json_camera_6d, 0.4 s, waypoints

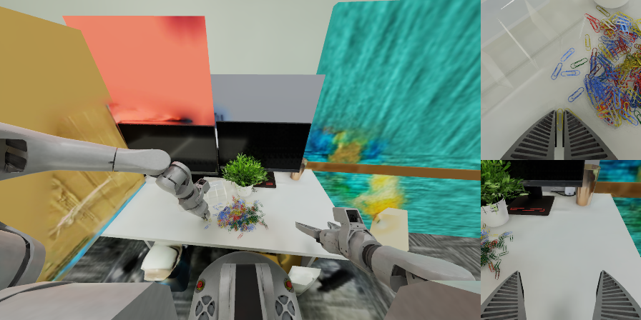R 290 258 534, -3 18 98, 100 0 3, 119. L -170 282 660, 10 69 72, 92 21 -33, 10. Base. Camera 603, 0 -85 -52
{"right": {"position": [0.290, 0.258, 0.534], "rotation": [-0.001, -0.984, 0.180, 0.999, 0.005, 0.032], "gripper": 0.119}, "left": {"position": [-0.170, 0.282, 0.660], "rotation": [0.378, -0.696, 0.610, 0.920, 0.210, -0.330], "gripper": 0.010}, "base": [0.000, 0.000, 0.000]}

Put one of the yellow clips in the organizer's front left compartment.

{"right": {"position": [0.290, 0.258, 0.534], "rotation": [-0.001, -0.984, 0.181, 0.999, 0.005, 0.032], "gripper": 0.119}, "left": {"position": [-0.170, 0.282, 0.660], "rotation": [0.381, -0.698, 0.606, 0.920, 0.218, -0.326], "gripper": 0.001}, "base": [-0.001, 0.001, 0.000]}
